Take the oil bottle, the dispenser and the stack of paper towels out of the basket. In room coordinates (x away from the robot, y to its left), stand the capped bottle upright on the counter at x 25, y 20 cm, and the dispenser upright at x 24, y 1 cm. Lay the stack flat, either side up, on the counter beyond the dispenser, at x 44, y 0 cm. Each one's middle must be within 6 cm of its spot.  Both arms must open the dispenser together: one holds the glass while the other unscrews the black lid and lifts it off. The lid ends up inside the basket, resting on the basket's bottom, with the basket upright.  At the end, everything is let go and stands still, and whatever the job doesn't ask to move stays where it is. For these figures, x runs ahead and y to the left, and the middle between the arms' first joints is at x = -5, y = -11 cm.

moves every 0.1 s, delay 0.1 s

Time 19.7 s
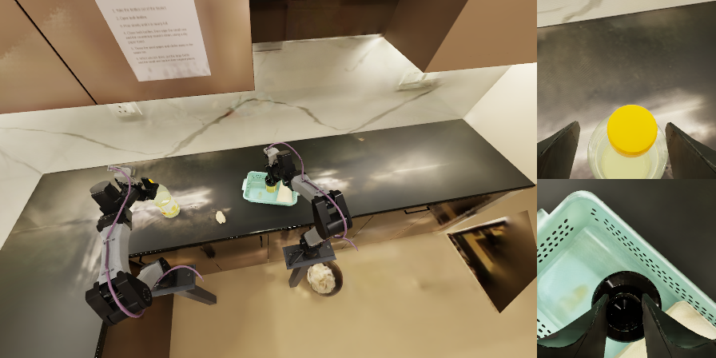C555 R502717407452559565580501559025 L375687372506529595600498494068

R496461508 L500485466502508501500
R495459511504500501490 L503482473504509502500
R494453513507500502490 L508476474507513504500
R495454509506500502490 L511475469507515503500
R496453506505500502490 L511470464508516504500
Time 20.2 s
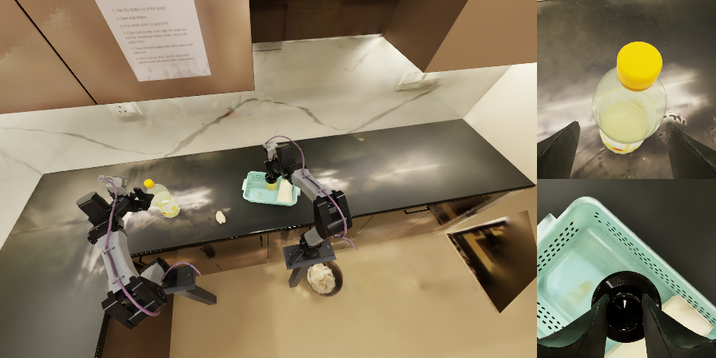C555 R502709408453563562581502559025 L374688359510534594599493492068

R494448505506500503490 L526473476511521506500
R492444504507500503490 L539480489513525508500
R491447503507500503490 L542487495512524507500
R486454497507500503490 L544497497509522504500
R481461490506500503490 L547506499506522501500
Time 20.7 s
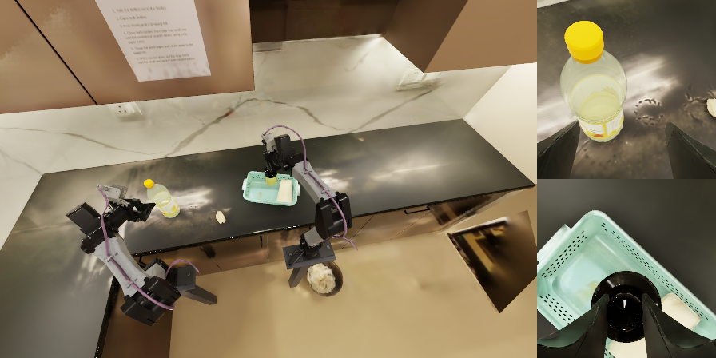C555 R501697408453563562580501560025 L383685350528528592596497472068

R479466485505501503490 L546509499505521499500
R478469483505502504490 L545510500504519498500
R478471483507503505490 L546510499504519498500
R479473482507503505490 L544510498502517496500
R479476480506504505490 L541513499500516496500
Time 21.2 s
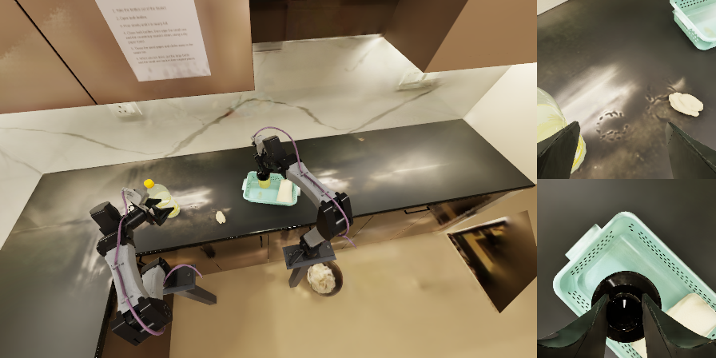C555 R491694400452564560578500562025 L401690351552523582584502446068

R480481480506504505490 L541515500499516496500
R482485481505504504490 L537514500499514496500
R482488480504505504490 L536515502499514496519
R481492478503505504490 L537517504498515497519
R484493480503505504490 L533518504496514497511
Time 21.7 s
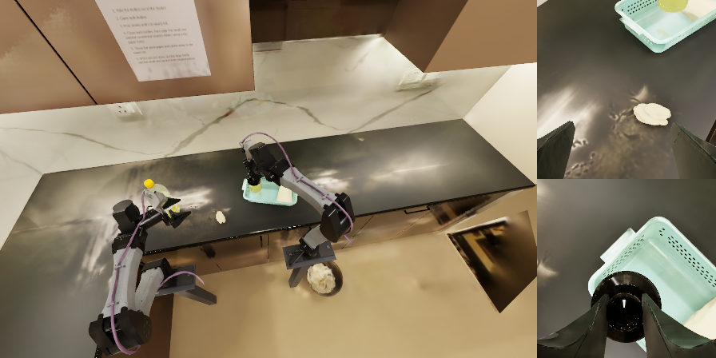C555 R481692391451562561578499563025 L417696352571519568569504428081

R484494480503505504490 L532521507496515497500
R482494480503506503490 L534520509498516497500
R483494482503505503490 L530519506497515497500
R482496482503505503490 L531520505496516498500
R480499483502506503490 L533519507497518498500
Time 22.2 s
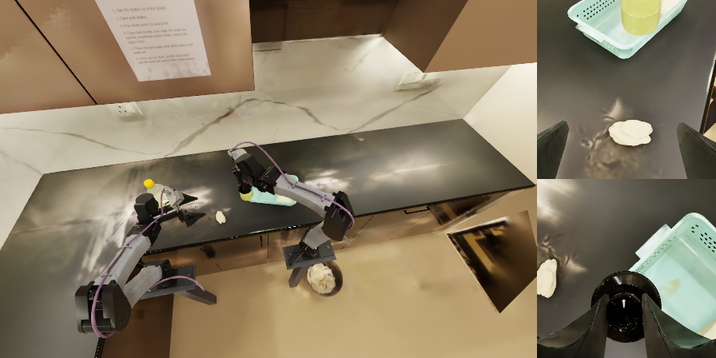C555 R471693381450561562577499563025 L430705356583519552553501415086

R481498485502506503490 L531514505499517498500
R480497486502506503490 L528511505500517497500
R481493488503506504490 L526504506503517497500
R481489489503505505490 L525503506503516498500
R485484494503505506490 L520495506505513498500
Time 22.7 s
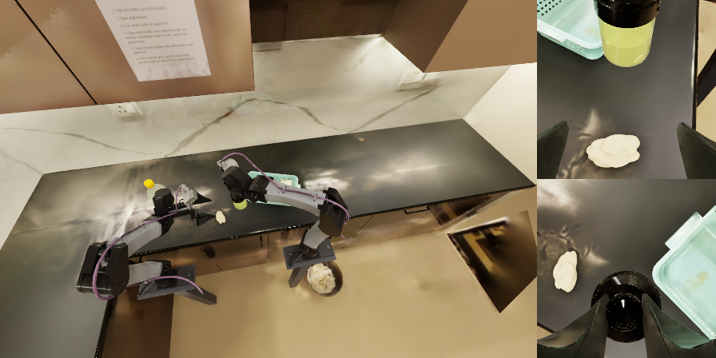C555 R463698372452563561578497563025 L440715359592520534536494407086

R487481497504505506490 L515490505506510498500
R488480497504505506490 L512489505506508498500
R488482496504504506490 L511489505505508498500
R489483497503504505490 L511489505505507498500
R490483498503504505490 L510489505505507498500
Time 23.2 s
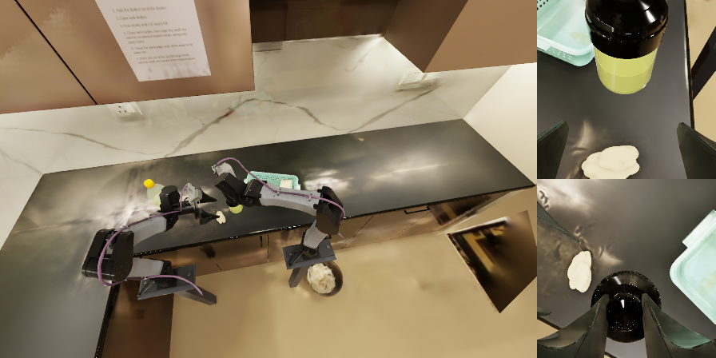C555 R459699368453562562578497562025 L444717360594520527529495404086

R492482500503504505490 L509489504505506498500
R492482500503503505490 L507488504505505498500
R492482499503503505490 L507488503505505498500
R492483499503503505490 L506488503505504498500
R494483500503503505490 L506488504505504498500
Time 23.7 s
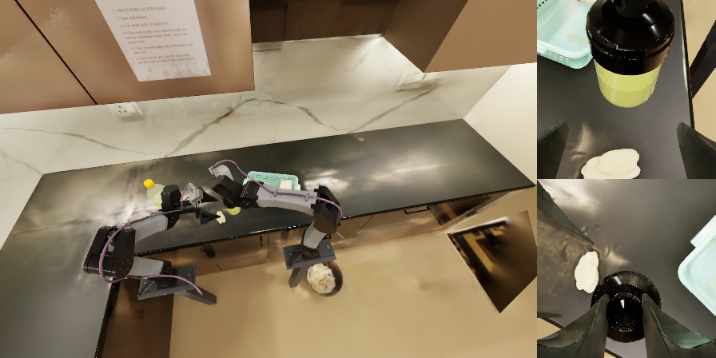C555 R456699366453562563579497562025 L445717361595519525526495404086

R496482503503503505490 L505491502503503498500
R497482504503503505490 L503495501
R497482503503503505490 L502498500
R497482503503503505490 L501499500
R497484503502503504490
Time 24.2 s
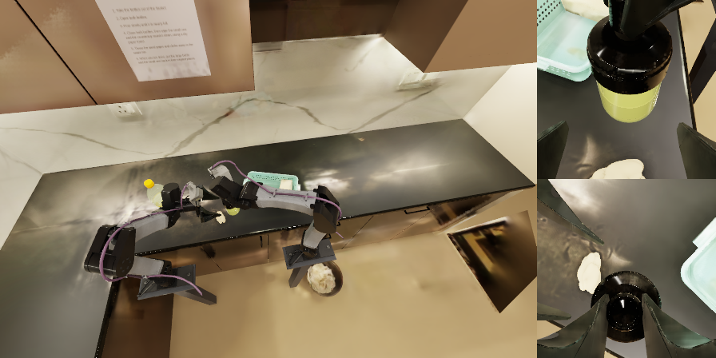C555 R456698366453561564579498561025 L446714361596516523523499403086

R499489502502502503490
R500494501
hold
hold
hold
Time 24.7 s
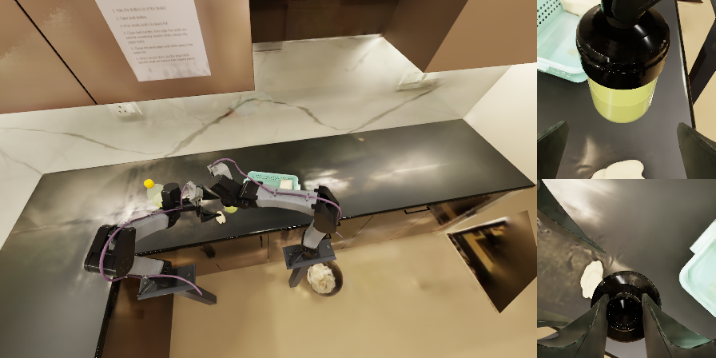C555 R455695367453559566581499559025 L446714361596516523523498403086

L504502501
L509503502
L520507505
L527510508
L528511510497497502500
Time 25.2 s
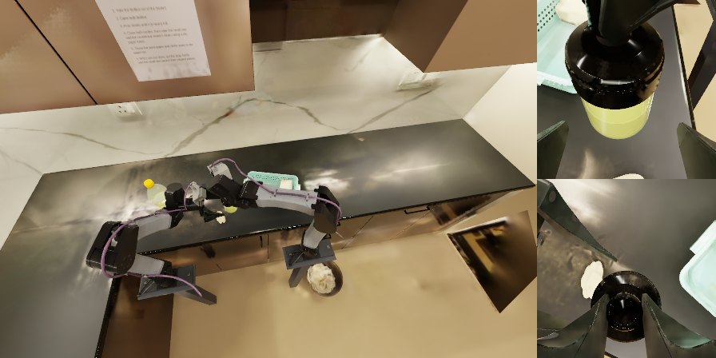C555 R455695367453559566581499559025 L452714361597515520520501402086

L525510511496496502500
L516506511498495501500
L510505510498495501500
L503504508499495501460
L501502507499496501460
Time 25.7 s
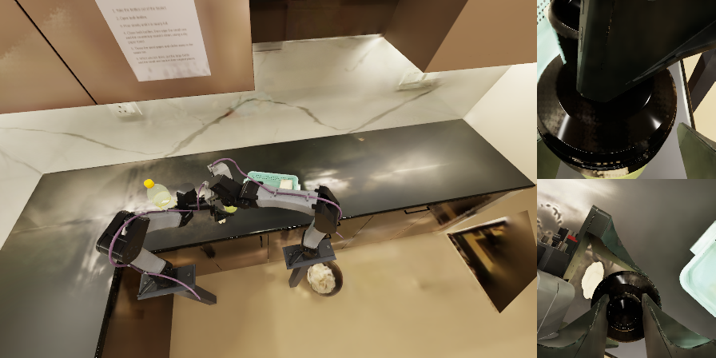C555 R455694366452558566581499559025 L461717363597516520520499402078

R501502500 L499501505500497501460
R501502501 L500501502499498500460
R501502501 L500501502499498500460
R501502501 L500501502499498500460
R501503500499498499490 L499501502
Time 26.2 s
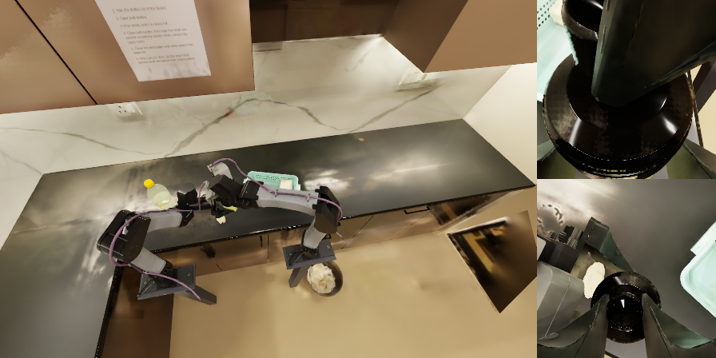C555 R455694366452558566580499559025 L461717364596516521522499402061

R500503500499496499490 L499501502
R500503499499490499490 L499501501
R499503497499484499490
R498503495499478499490
R498502492499472498490 L500501497
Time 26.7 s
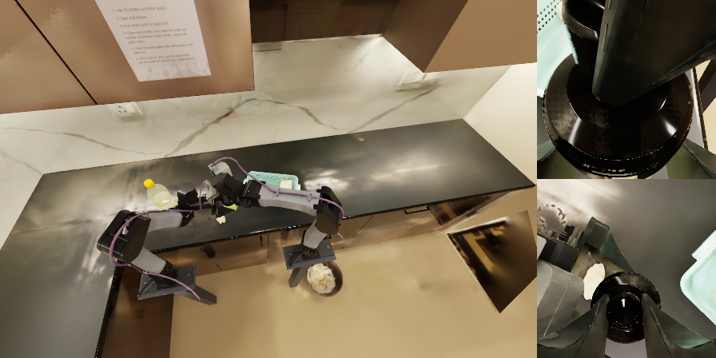C555 R455694367447557563577500564025 L461718366595517524525499403061

R497502491500469497490 L500500496
R497502490500467497490 L500501496
R497503490501467498490 L500501497
R497503490501467498490 L500501498
R497503491501467498490 L499502499
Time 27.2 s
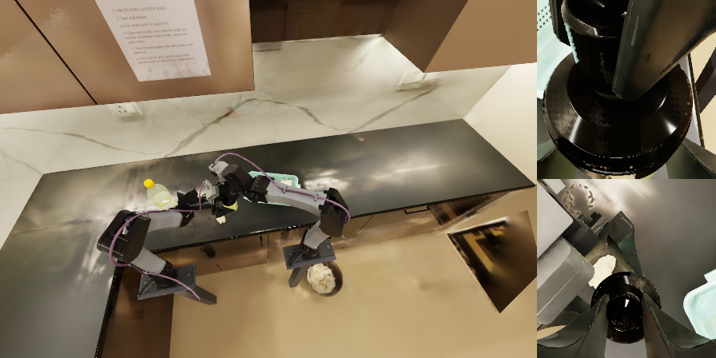C555 R454694366430558542553501585025 L461717365596516523524498403061

R498503492501467498490 L499502499
R498503492501467499490
R497502493501467499490
R497502494501468499490 L498502502
R496502496501468499490 L498502502
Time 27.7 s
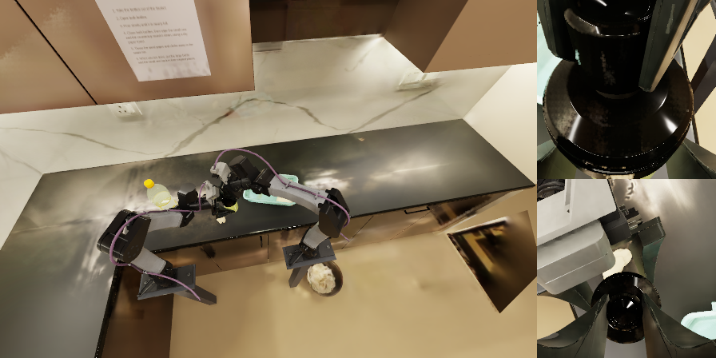C555 R454694364420558514519502598025 L462717364597516521521498402061

R497502496501468500490 L498502502
R497502496501468500490 L498501502
R498502497501469501490 L498501502
R498502498501469501490 L498501502
R498502498501469502490 L498501502
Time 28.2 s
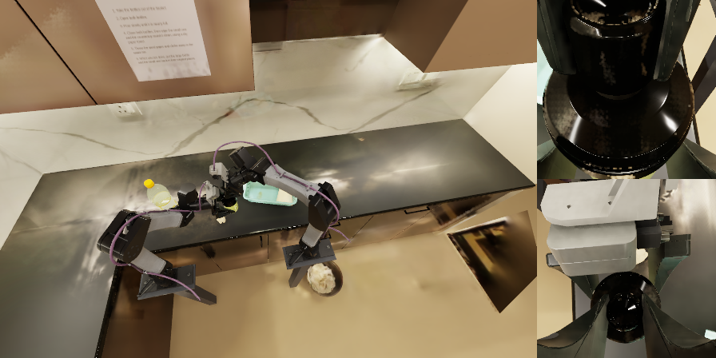C555 R454694363421559486483501599025 L462717364597516521521498402061

R498502499501469503490 L498501502
R498499499500470503490
R498498500499472503490
R500492502499481503490
R501488503499489503490
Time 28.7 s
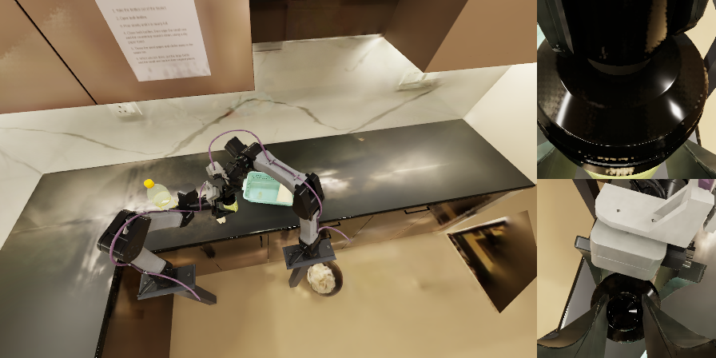C555 R454690362431560460450500586025 L461718364596517522522498403061

R502487503498494503490
R501491504497497501490
R498495504496498501490 L502498497
R497498502495498500490 L503498497
R497502501494498500490 L503498497
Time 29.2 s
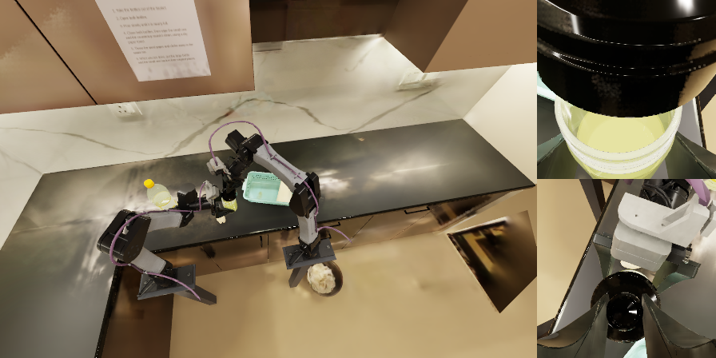C555 R457683362432560458445496583025 L461718365596517524524498403061

R498503502494498500490 L503498497
R500503502494498500490 L502498497
R501501502494498500490 L502498498
R501501502494498500490 L502498498
R498503502494498501490 L501498499
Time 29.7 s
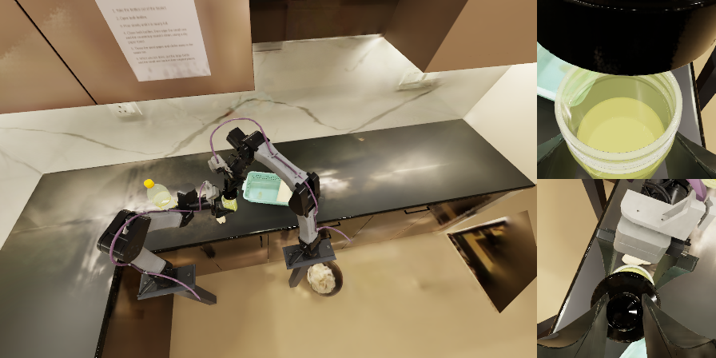C555 R458681363433561458445497583025 L461718365596517523524498403061

R496505501494498501490 L501498499
R495506500493498500490
R495506499493498500490
R495506500493498500490
R495507499493498501490
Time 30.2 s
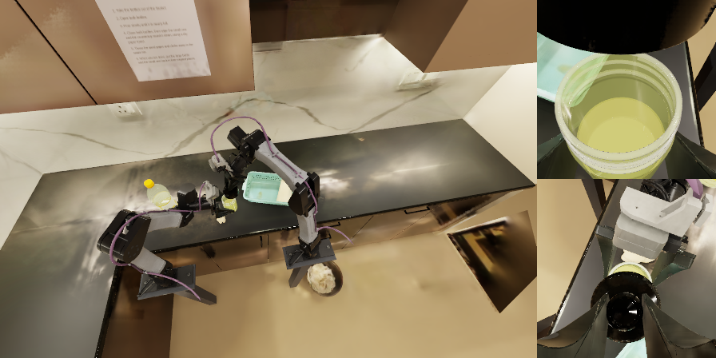C555 R459680363433561458445496583025 L461718365596517523523498403061

R496506500494499501490
R498502499496499501490
R499501498
hold
hold
